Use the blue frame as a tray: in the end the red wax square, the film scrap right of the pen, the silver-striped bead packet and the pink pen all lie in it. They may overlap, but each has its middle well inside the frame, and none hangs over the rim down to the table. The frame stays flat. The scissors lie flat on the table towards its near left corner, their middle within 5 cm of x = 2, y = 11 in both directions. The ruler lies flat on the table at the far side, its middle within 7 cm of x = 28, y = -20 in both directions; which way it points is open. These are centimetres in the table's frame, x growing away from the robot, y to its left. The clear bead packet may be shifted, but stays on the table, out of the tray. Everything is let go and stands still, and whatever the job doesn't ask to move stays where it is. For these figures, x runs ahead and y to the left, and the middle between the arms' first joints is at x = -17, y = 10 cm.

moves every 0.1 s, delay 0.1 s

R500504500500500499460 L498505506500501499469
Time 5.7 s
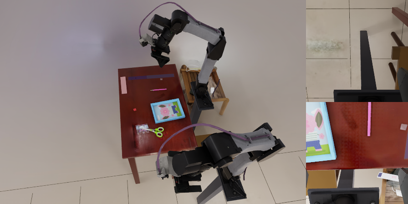C555 R505692455456590499492498600087 L524694304458590491483502599087

R500509501500500498460 L496510513500501498469
R501515502500500497460 L492518522500502497483
R499518502501500498480 L489521529501502497500
R500517503501500498489 L491521529501501497500
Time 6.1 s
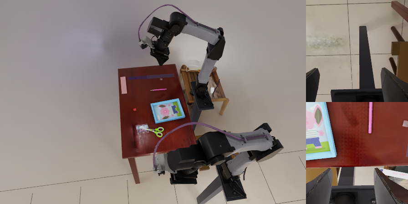C555 R506698455461592498492498600029 L522701310463593494488502599056

R501518504501500498500 L491520529500501497500
R501520504501500498500 L490521529500500497500
R502522505501499498500 L489523531500500496500
R503514505 L491519522500499497500
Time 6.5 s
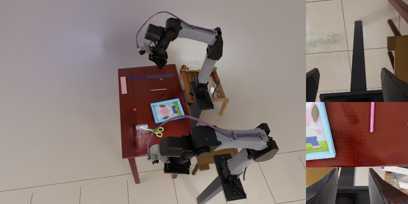C555 R505707455467594498492499600029 L519708321467594496493502600056

R503513505502499500500 L490520522500499497500
R501516505502499500500 L489521525500500497500
R502521506502499498500 L488525531500501495500
R502516506 L491521523500500496500
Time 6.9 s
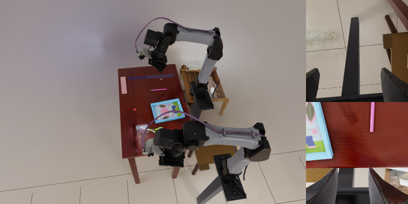C555 R506715456471596498491500600029 L516716331472596497497502600056

R501516507502500498500 L490521522500499496500
R500520507502500498500 L489521525500500497500
R500525507502500497500 L487526531500501496500
R501520506502499497500 L491521524500500496500
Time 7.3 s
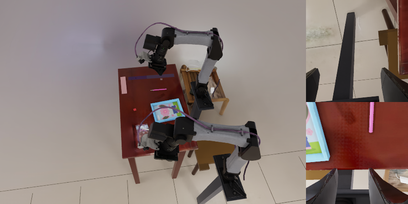C555 R507722457475597499492499600029 L513724340477597498500502600056

R500521506502499496500 L492521523500500496500
R499524507502499496500 L489521526500501497500
R500529508502499495500 L488526532500502496500
R501522507502500496500 L490520525500501497500
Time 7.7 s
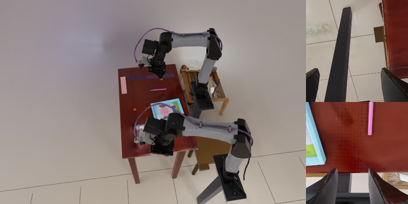C555 R507730458480598499491499600029 L511732348484599498504503600056

R500522507502500496500 L488518525500500498500
R499524507502499496500 L485516528500501499500
R500529508502499495500 L482520535500502498500
R501523507502499496500 L484514528
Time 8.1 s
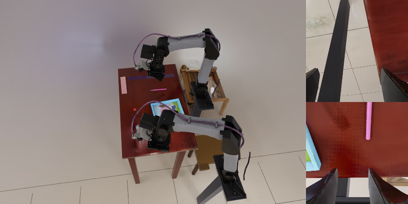C555 R507738459485599500491499600029 L510741356490599497507504600056

R501522507502499496500 L483513527501501500500
R500524507502499496500 L482513530502501500500
R501529507502500494500 L480518536502502499500
R502523506502500495500 L486515530
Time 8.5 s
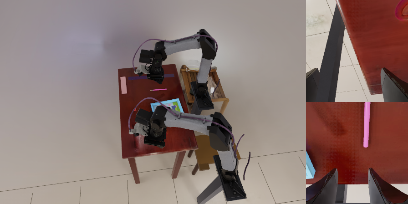C555 R507744460489599501491498600029 L506746363493600496510505599056

R501522507502500496500 L486516530502501499500
R499523507502499497500 L484515533502501499500
R501528507502499495500 L482520539502502498500
R502522506502499495500 L489517531502502498500
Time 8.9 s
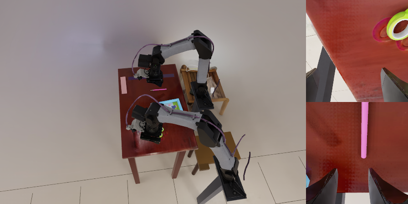C555 R507752460494600502491498600029 L503753372496600495513506599056

R502518506502499496500 L490515529502502498500
R500515506 L489511527503501498500
R500515506501499498500 L487511528503501499500
R501513506501500497500 L492512525502501498500
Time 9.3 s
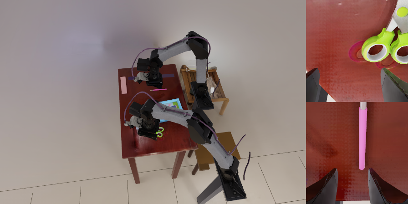C555 R508757461497600502490498600029 L500759379499600495516505599056

R501511506 L493510521
R500508505 L494506518
R500507504501499499500 L494504516503500500500
R500507504 L494503515
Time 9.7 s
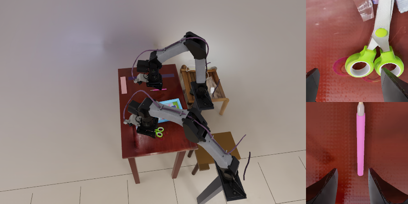C555 R508760461499600502491498600029 L499762383502600494517505598056

R500508505 L494504515
R500507505 L496505514502500499500
R500507505501499499500 L496505515
R500507504 L496505514
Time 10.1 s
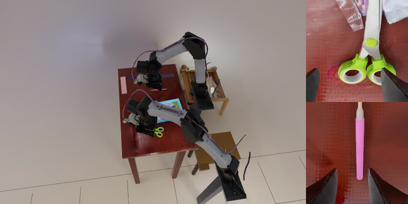C555 R508761462500600502491498600029 L498764385503600494518505598056

R500505504 L497503512
R499503504 L498501510
R500503504 L497499509
R500503504 L498500508
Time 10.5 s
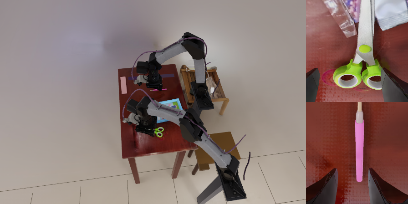C555 R508762462501600502490498600029 L498765386503600494518505598056

R500503504 L497500508
R500502503 L498500508
R500501502 L499500506
L500500504
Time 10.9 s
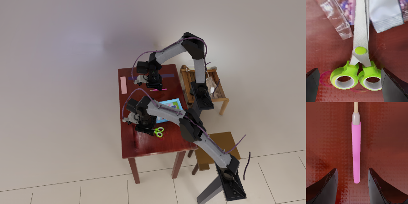C555 R508762463500600503490497599029 L498764387503600496517504598056

hold
hold
hold
hold
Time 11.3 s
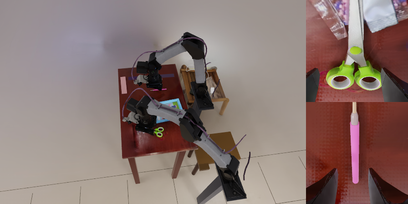C555 R508762463500600503490497599029 L498764388503600496517503598056

hold
R498503500500501500500 L503502500
R497505501500502499500 L506504501
R498507501 L508507500
R498507501 L509506499
R497506500 L505502499
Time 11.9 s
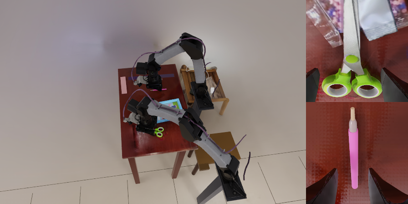C555 R507765463501600503490497599029 L499768388504600495517504598056

R499506500 L503501499
R501505500 L503501499
R501505500 L503504499
R501506499 L503507498
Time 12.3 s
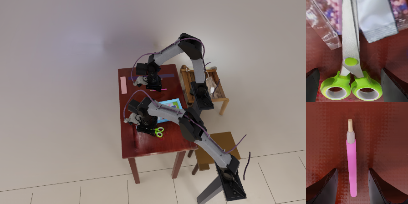C555 R507766463501600503490497599029 L499768388503600496517504598056

R501506499 L503507498
R501505499 L503507498
R501505499 L503507498
R501505499500502500494 L503507498499501499494
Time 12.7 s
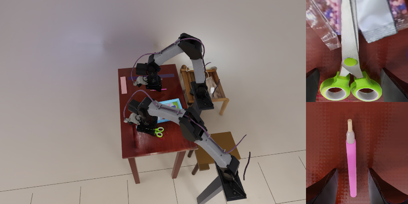C555 R507766463501600503490497599029 L499768388502600496517503598056

R501505499500502500494 L503507498499501499494
R501505499500502500488 L503507497499500499488
R501505498499502500488 L504507496498500499488
R502505497499501500489 L504507496498500499488
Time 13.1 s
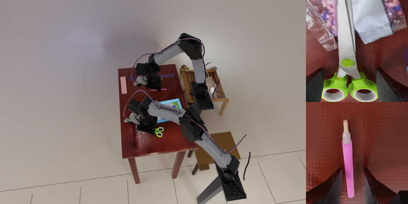C555 R506766464500600505490495599013 L499768389502600498517502598040

R503505497499501499492 L505507496498500498488
R504505497499502498493 L505507496498500498488
R504505496498502498495 L505507496498500498488
R504505496498502498495 L504506496498501498488
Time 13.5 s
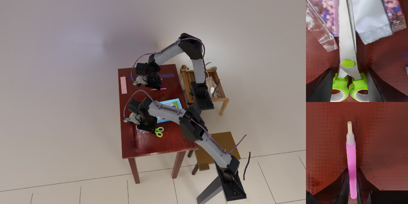C555 R506766464499600506490494599006 L499768389501600498517502598031

R504505496498501498495 L505506496498501498494
R504505496498501498504 L504506496498501498494
R504505496 L505506496498500498494
R504505496 L504506496498500498504
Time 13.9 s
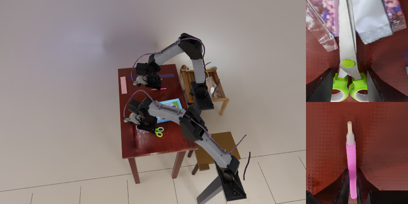C555 R507766464500600506490494599006 L499768389502600498517502598030

R504505496 L505506496498501498500
R504505496 L504506496
R504505496 L504506496498500498500
R504505496 L504506496
R504505496 L504506496
R504505496 L504506496
R504505496 L504506496
R504505496 L504505496
R504505496 L504506496498501498500
R504505496 L504506496
R504505496 L504506496
R504497496 L504498496
R504490496 L504491496
R503479496 L503481497
R499468497 L499471500
R493460489499500505500 L501462502502499503500
R488454482500499509500 L507458503503498505500
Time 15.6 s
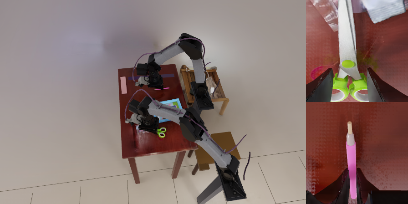C555 R511763464509600504490496599006 L502765387507600494518504598030

R492461470499497509500 L521464499502496505500
R495472460499495509500 L530465498503495506500
R500482455499495507500 L533468498504494507500
R503486467499498505500 L522472499503494506500
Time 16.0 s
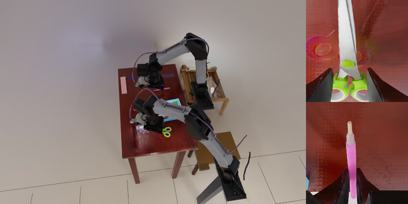C555 R512756452504600506482495598006 L514762385508599493514505599030

R507489467498499504500 L522476498503494505500
R509490464498498504500 L525481497503493505500
R512489456498496504500 L534480495503493505500
R507489467498498505500 L522477499503494506500
